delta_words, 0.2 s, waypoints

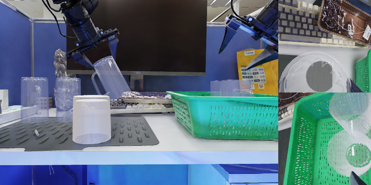R 260 -78 474, -37 70 60, 88 47 -1, 87. L -116 -73 573, 30 68 67, 88 -47 7, 71. Camera 119, 0 4 100, 100 -1 0

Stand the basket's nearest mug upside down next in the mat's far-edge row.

R right 11 down 10 near 3 tipaway 1 ccw 1 tipright 11 open 1 L left 6 down 18 away 2 tipnear 2 ccw 1 tipleft 11 close 19
